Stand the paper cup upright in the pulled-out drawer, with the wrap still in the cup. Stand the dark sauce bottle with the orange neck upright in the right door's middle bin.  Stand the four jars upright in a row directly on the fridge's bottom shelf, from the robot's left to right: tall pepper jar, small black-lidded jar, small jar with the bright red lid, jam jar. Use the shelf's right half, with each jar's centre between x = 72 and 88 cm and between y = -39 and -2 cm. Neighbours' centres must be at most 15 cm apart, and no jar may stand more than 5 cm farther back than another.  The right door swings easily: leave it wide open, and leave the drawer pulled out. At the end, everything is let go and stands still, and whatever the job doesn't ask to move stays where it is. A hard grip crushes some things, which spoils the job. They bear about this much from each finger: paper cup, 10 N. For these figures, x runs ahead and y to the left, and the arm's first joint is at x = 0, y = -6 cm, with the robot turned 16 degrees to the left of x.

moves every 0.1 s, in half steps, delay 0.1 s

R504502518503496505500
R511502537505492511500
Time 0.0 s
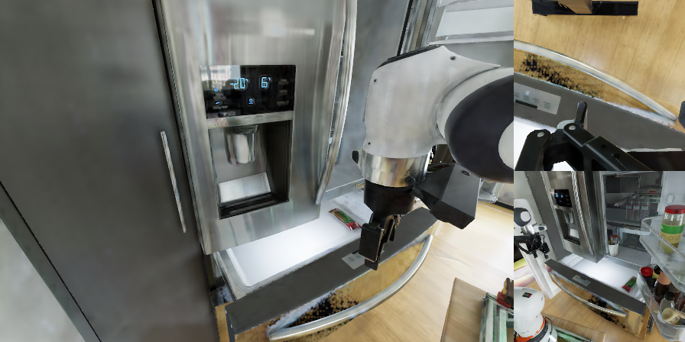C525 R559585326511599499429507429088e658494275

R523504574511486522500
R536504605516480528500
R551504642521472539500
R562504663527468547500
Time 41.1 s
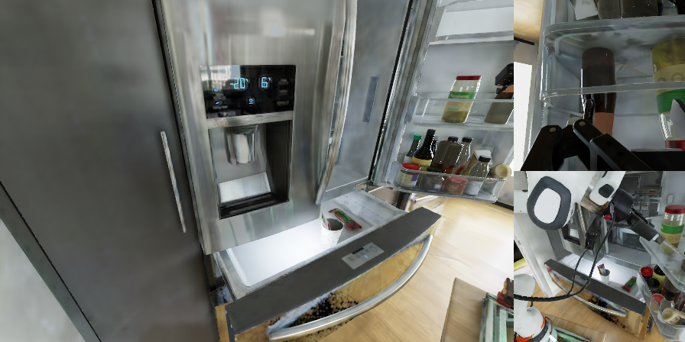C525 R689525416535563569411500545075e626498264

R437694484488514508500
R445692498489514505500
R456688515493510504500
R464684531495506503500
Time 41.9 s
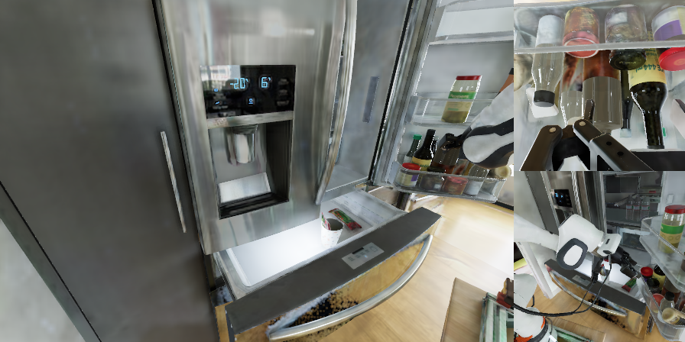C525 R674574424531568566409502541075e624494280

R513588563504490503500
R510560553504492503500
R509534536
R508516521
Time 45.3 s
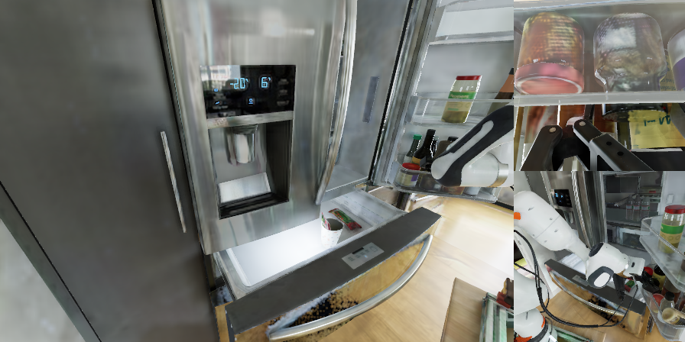C525 R679596443527567570407500536075e636493316

hold
hold
hold
R500500500500502500460
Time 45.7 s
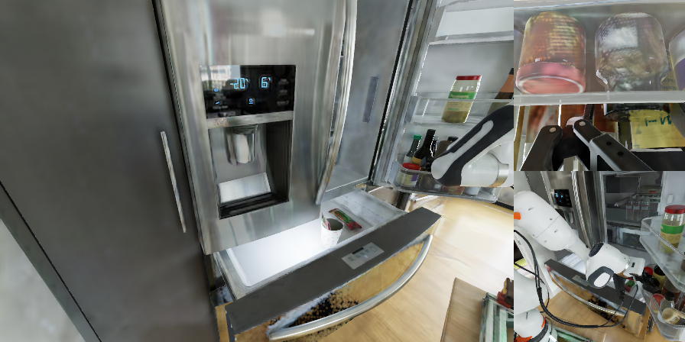C525 R679596443527567570407500536075e636493316

R500500500500502500460
R500498500500502500460
R502498499500500500460
R502486499500500500460
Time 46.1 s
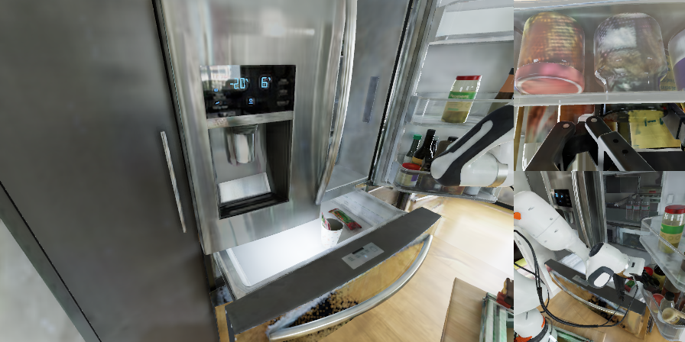C525 R679596443527567570407500536059e636493316

R502472499500500500460
R497450499502500499460
R493434499
R490410498505500497490
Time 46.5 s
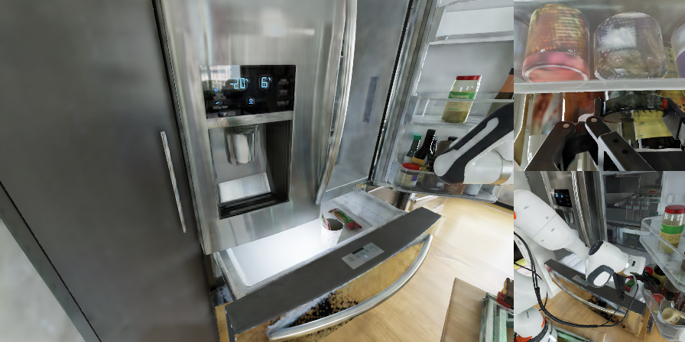C525 R680592443526566570407500536059e636492312

R491390495509502496490
R485374483519502493490
R479370470526502490490
R455396435521502492490
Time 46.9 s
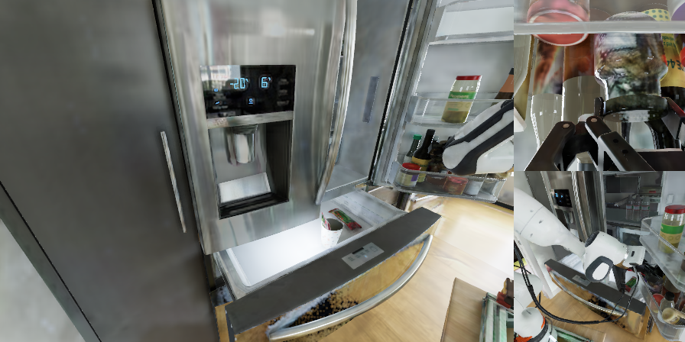C525 R681576443529560575407500536059e632491303

R433424404515502495490
R425452387506502499490
R427472382
R444484398
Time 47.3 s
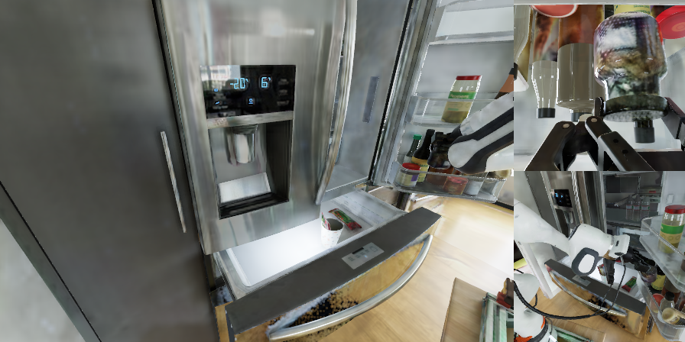C525 R671566433530555578406500535059e625492288

R460490417
R479496443
R489500463
R496502478
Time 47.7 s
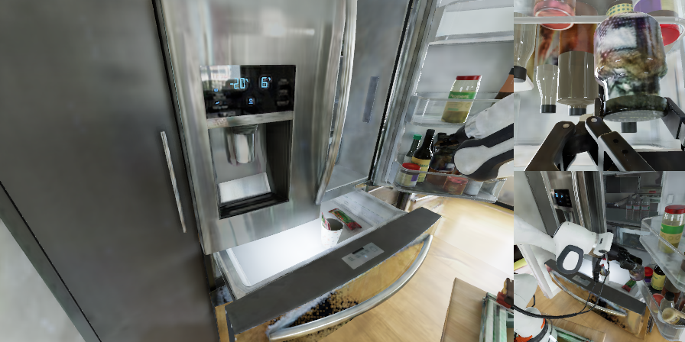C525 R667564425531555578407501536059e620495276

R496504487
R495504489
R495504489
R495502489
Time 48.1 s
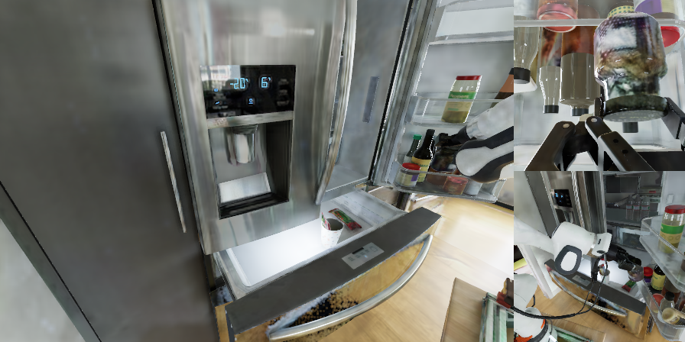C525 R667565424531555578407500537059e619496275

R496500493
R497500495
hold
hold
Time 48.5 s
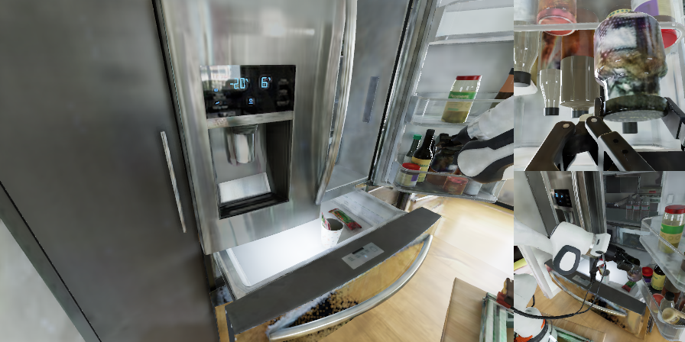C525 R666565423530555577407500537059e619496273

hold
hold
hold
R483500511492496502490
R467500518487492504490
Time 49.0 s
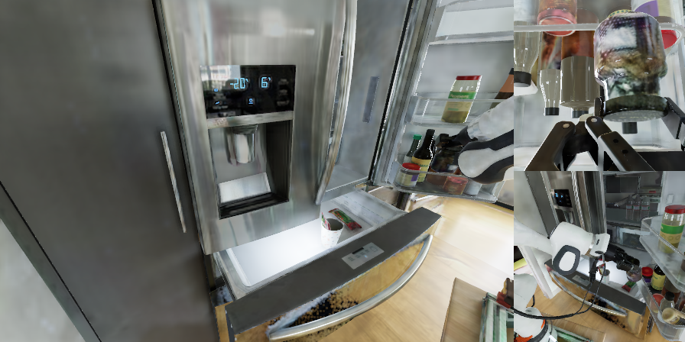C525 R666565422530556577407500537059e620496272

R429498537478484506490
R399496554472476507490
R366508572470466506490
R344522587470458506490
